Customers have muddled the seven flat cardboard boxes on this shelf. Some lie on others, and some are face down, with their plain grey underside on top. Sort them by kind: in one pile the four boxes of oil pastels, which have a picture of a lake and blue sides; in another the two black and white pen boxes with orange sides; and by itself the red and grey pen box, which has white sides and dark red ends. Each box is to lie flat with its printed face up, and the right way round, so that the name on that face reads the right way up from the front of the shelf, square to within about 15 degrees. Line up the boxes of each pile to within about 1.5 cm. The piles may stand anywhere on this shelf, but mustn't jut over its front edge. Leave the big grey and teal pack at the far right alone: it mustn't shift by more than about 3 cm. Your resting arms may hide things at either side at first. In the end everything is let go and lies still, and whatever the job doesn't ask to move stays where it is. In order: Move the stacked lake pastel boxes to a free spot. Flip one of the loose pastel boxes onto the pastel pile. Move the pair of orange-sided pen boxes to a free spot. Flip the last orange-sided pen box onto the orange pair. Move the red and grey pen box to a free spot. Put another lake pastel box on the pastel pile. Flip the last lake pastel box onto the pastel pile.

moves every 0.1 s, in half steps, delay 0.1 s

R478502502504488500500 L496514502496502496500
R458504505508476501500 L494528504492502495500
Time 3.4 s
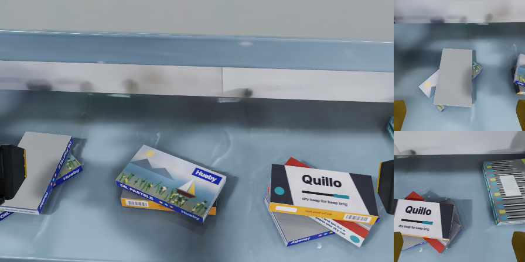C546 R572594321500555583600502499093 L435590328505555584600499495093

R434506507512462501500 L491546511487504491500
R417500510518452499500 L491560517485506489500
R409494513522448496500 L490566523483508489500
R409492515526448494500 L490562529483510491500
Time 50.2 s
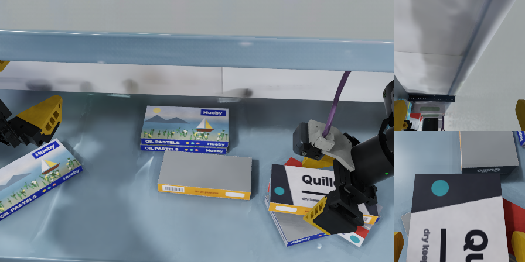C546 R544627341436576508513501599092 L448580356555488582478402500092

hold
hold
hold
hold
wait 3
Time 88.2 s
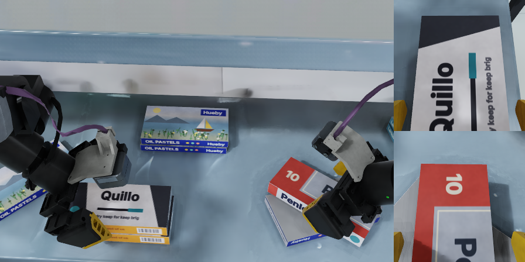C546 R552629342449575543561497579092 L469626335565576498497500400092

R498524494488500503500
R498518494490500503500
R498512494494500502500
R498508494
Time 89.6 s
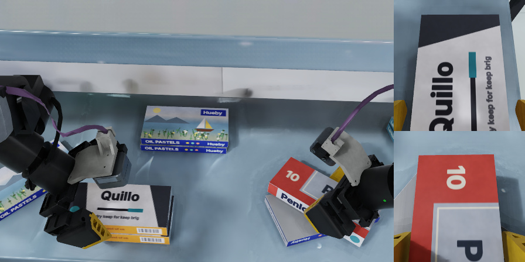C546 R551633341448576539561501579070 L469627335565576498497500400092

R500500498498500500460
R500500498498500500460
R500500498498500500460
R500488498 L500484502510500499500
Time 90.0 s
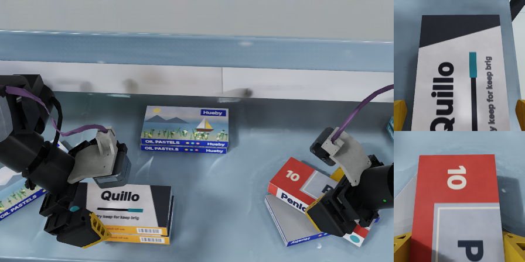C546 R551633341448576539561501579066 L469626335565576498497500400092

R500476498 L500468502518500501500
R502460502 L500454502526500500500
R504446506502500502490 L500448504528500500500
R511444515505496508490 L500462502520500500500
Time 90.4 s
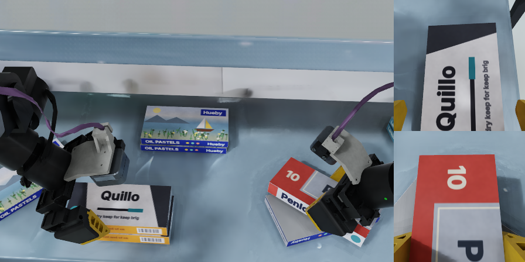C546 R551631341447576537561504579066 L469621335565576505497510401092

R514450519505494514490 L500476504514500499500
R522458526506490520490 L496482506506498500500
R522460528508488523490 L491478509504494498500
R523456536512484529490 L475476518502480496500
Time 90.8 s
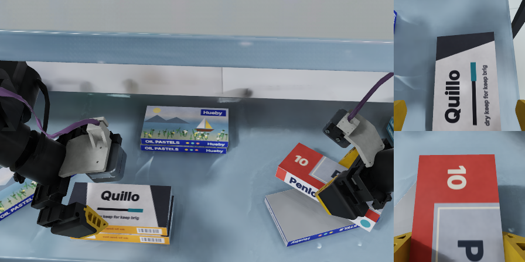C546 R555627345443573536560507580066 L469616335565575511497517402092

R523454540515480533490 L464478525500470494500
R522454548519476537490 L450480532497458490500
R522456552521472538490 L447480536499454488500
R508460556523468532490 L445482540499450486500
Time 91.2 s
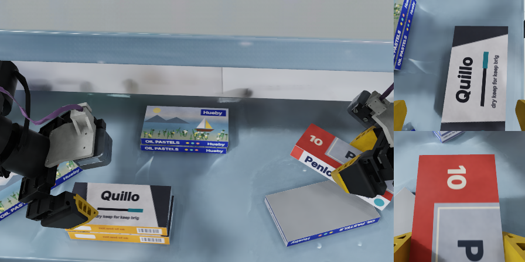C546 R560625353430563534552512584066 L463614337563575520512516402092

R498464558524466526490 L445482544503450484500
R472472554523462510490 L444484550505450484500
R456480552520460496490 L440488555505450486500
R433490541515458483490 L432494559507450487500
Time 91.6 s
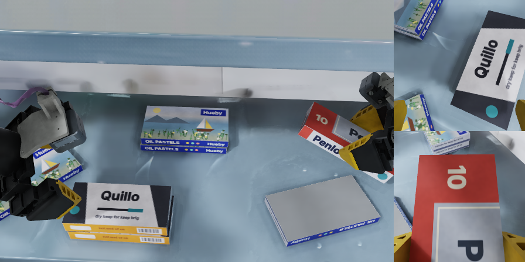C546 R563624366420554528537506593066 L454612341559573533538511408092

R426500534510460473490 L427500562507450489500
R437514521504468468490 L421514564508454493500
R449522518499474466490 L419530562508462499500
R469522516500482470490 L428538556506470502500
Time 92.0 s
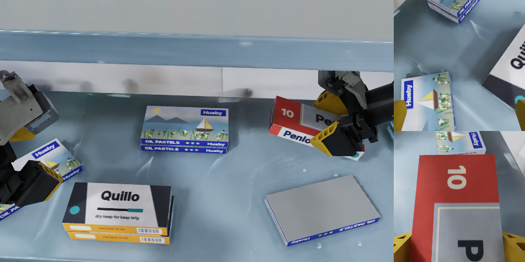C546 R550624372422561515516497599066 L444611346551571548560510420092

R477522520500486472490 L434554549504480506500
R481520517500490474490 L439556543505486508500
R485516517500492478490 L447550536507492510500
R487518515501494482490 L456550531507494510500
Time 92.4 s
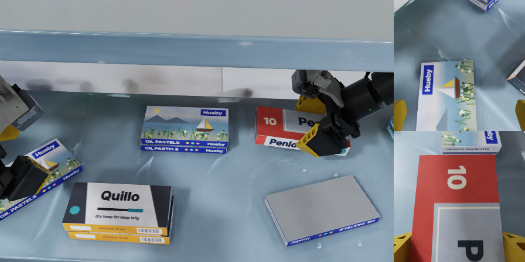C546 R546627374429570508506496600066 L437616351546572552567510427092

R491522517501496484490 L464548527509498509500
R497518514501498486490 L470542522507498508500
R499520512499500490490 L473542520504500506500
R501520510496500494490 L477540518502500504500
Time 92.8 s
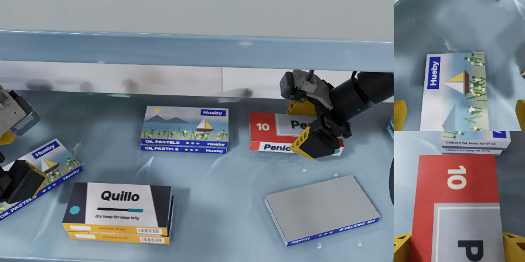C546 R544630375433574505503495600066 L434619353544572553569511428092

R501524508494502496490 L481544516500500502500
R498524506494502496490 L481542514498500502500
R498520506494502496490 L481536514
R498520504494502496490 L481530514
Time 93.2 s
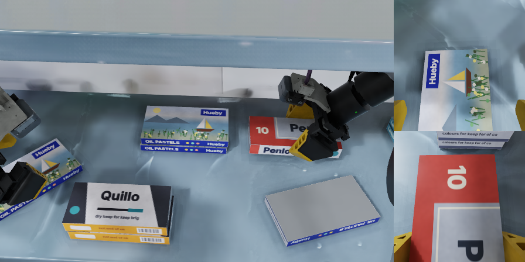C546 R544633376433574504503497600066 L434622353544573552569509428092

R498526502490500499490 L483526513
R498520500492500497490 L483524513504500504500
R498514500494500496490 L483524513504500504500
R498504500 L485520511
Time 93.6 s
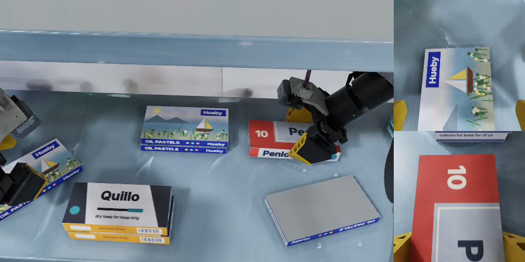C546 R544636376433574502503500600066 L433623353544574551569508428092

L491512509506502504500
L494504506506502504500
L498500504
hold
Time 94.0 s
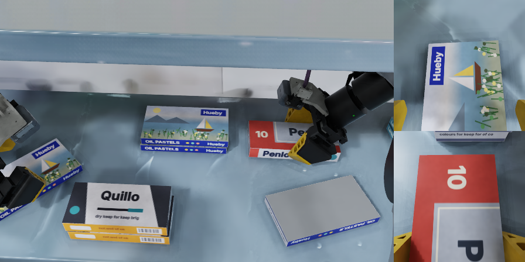C546 R544636376433575502503500600066 L431626355543573553569511428092

hold
hold
hold
hold
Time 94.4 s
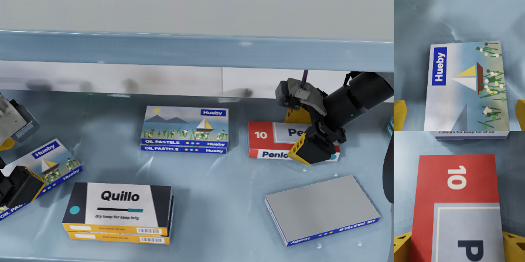C546 R544636376435576502503501600066 L431626355543573553569512428092

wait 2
L502504498496500496500
L504510496494500496500
L504516496492500495500
L504520496492500495500
L504518496492500495500
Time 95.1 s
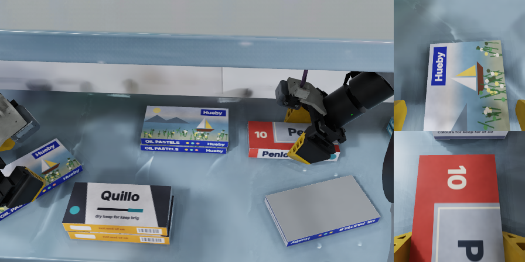C546 R544636376435576502503501600066 L431626355543573552569511428092

L504512496494500496500
L504506498
L504506498
L504506498
L504506498
L504506498
L502504498
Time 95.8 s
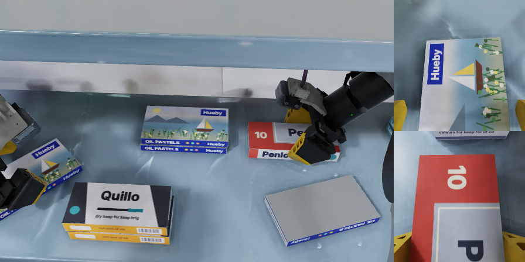C546 R544636376435576501503501600066 L431628355544574551569509428092

L502504498
hold
hold
hold
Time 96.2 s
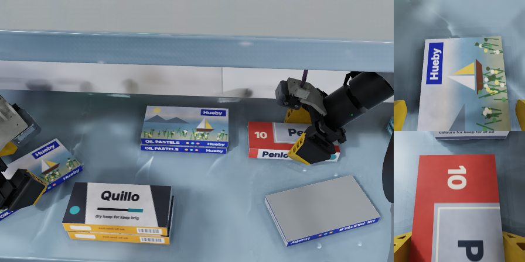C546 R544636376435576501503501600066 L431628355544574551569508428092

R498498500500500502528
R498498500500500502528 L500502500
R500500500500500502524 L500510500496500496500
L500516500494500496500
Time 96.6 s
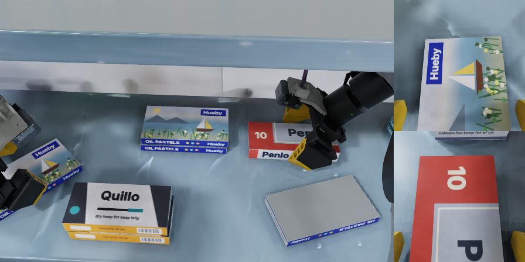C546 R544636376435576501503501600092 L431628355544574550569508428092

L500520500492502495500
L502518500494502494500
L502516500494500494500
L502514500494500496500
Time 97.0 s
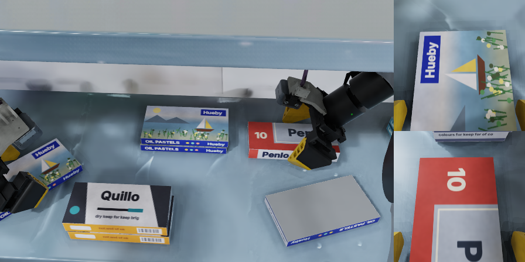C546 R544636376434575501503501600092 L431632355546575547569503428092

L502510500
L502506500
hold
hold
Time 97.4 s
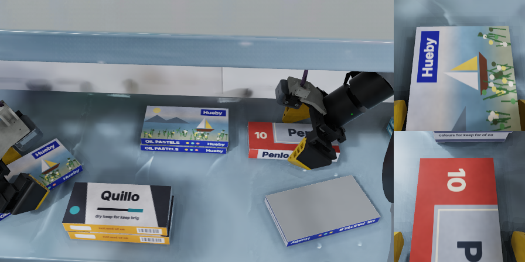C546 R544636376434575501503501600092 L431633355547576546569501428092

hold
L500500500500500498460
L500500500500500498460
L500500500500500500460
L502500500500502498460
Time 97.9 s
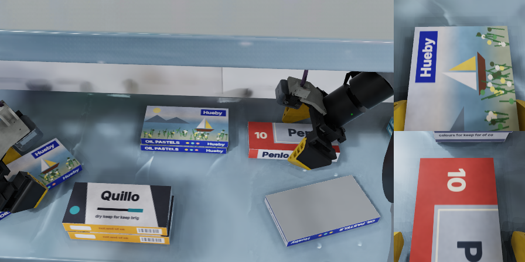C546 R544636376434575501503501600092 L431633355547576546569501428084

L502500500500500498460
R500488498504500498500 L500488500
R500474498508500497500 L502478500
R500462498512500497500 L502464502500502498490
R500450500516502497500 L504452506500504496490
R500446500518502497500 L508448519506512494490
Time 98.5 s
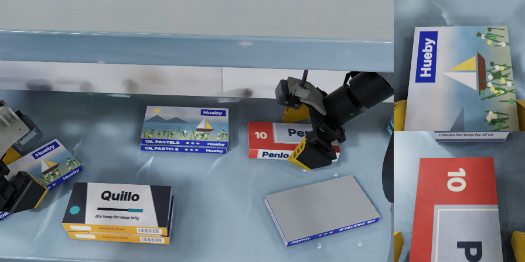C546 R544636376434575501503501600092 L431633355548576544569499428084

R500440500520500496500 L510452529509518491490
R502438496518502503500 L519458539511526485490
R505436492517502507500 L528458546513532481490
R509432481520504521500 L538452555518540479490
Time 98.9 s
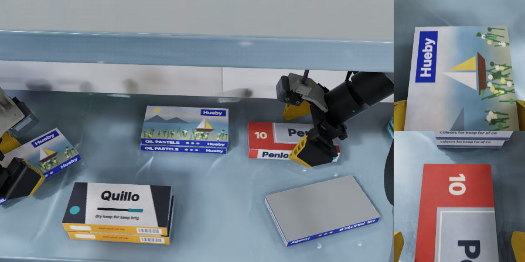C546 R544633376434575503503498600092 L431629359554574541564496423084

R514428471521506533500 L548448556522544476490
R519426458523508540500 L558446556524548474490
R519426456526508546500 L566446553524548474490
R514428443527504540500 L580446548522546478490
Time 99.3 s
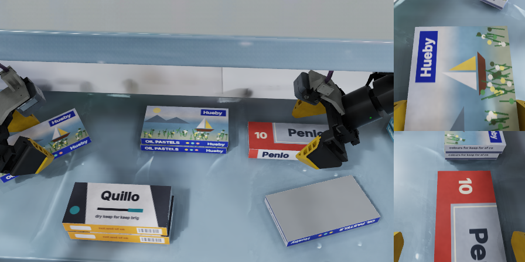C546 R546629372423563509508495600092 L435627370568566533547496412084

R511430435529504536500 L587448541521544480490
R505436439528502526500 L578450528517536485490
R502448444525498506500 L580454520515530489490
R498460446523494490500 L583460516512526493490
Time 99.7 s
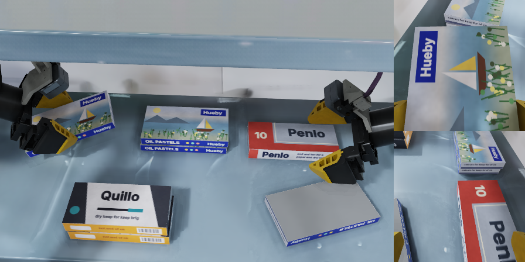C546 R549624364414549516513489599092 L447623377577559522526502404084

R498472442518492479500 L590460517512524497490
R500482446514492471500 L596462517510522501490
R504492452509492463500 L593466513506518506490
R505500458507492459500 L589470515507514508490
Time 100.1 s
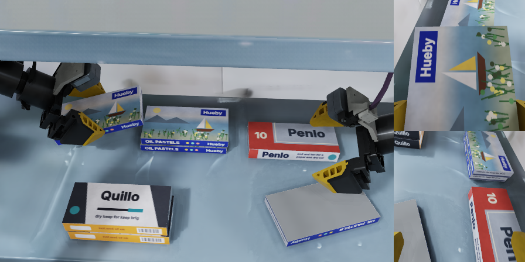C546 R548621357417552517508481598092 L461620379580559513512507401084

R505506460507492457500 L586474517507510513490
R501508464507492455500 L584480518507506515490
R502508470507492455500 L582482518505504518490
R504510474508492451500 L582480520506502520490
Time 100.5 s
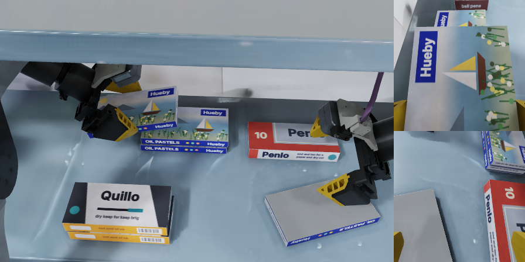C546 R548622352425565514500480598092 L476619379577563506502506400084

R508512475508494449500 L582476522508502521490
R511510481509496455500 L560480521507498517490
R513510483508496451500 L552486518505498516490
R513512483510496447500 L546488519505496514490
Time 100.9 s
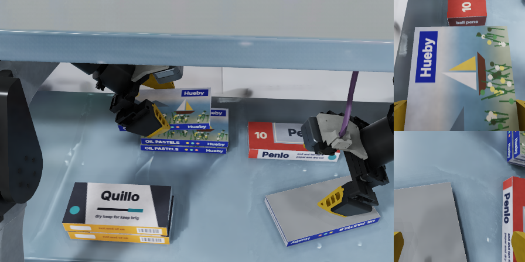C546 R547624347437577509491481598092 L490617378572570502496507400084

R510514479510494443500 L538488519505496512490
R514510479511494441500 L531492516505496510490
R519508486512496443500 L521502512502496506490
R521508490512498447500 L509514515498496504490
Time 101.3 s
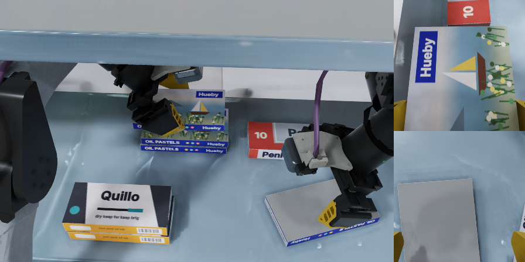C546 R546626342455589504479485597092 L495618379568574501495506400084

R524506496512502453500 L503520516496496504490
R524502500515504461500 L503522514496496504490
R523494506516504471500 L503512514
R521494510518504477500 L503506512500498502490
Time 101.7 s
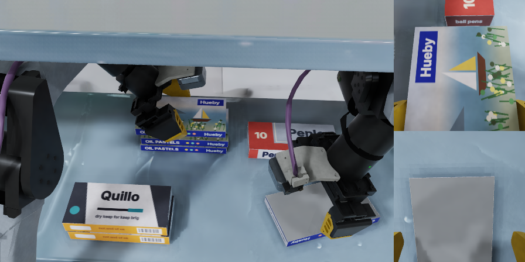C546 R546628339472596501472491596092 L495622380566575498496501400084

R517494511516504479500 L505506510
R515494511517504481500 L505510512
R513496513515504485500 L505504510
R513500513513504487500 L505498510
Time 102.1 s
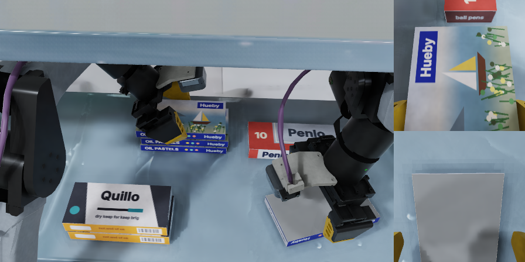C546 R547630339477597500471493595092 L495624380566575497496500400084

R513500515511504489500 L503498508
R511498515511504489500 L503498508
R511496515513504491500 L505498508
R509496515513504491500 L503498508
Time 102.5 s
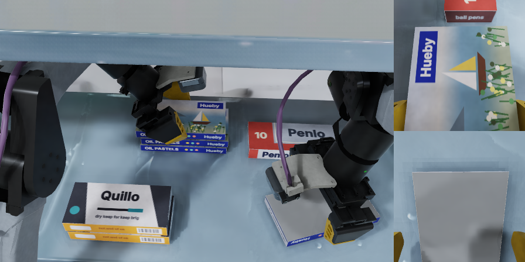C546 R547630338478598500471494595092 L495624380566575497496500400084

R509496515513504491500 L503498508
R509494517513504491500 L502498506
R509494517513504491500 L502498506
R509492513512504493500 L504498504
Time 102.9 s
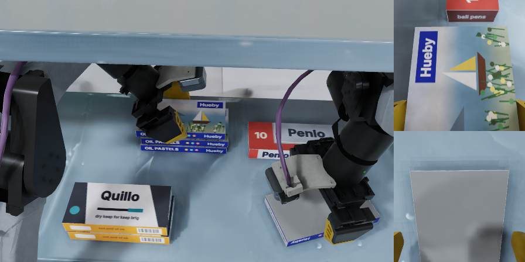C546 R548631339480598500471494596092 L495624380565576498497500400084

R507492510510502495500 L502498502
R504492506508502497500
R502494502
hold
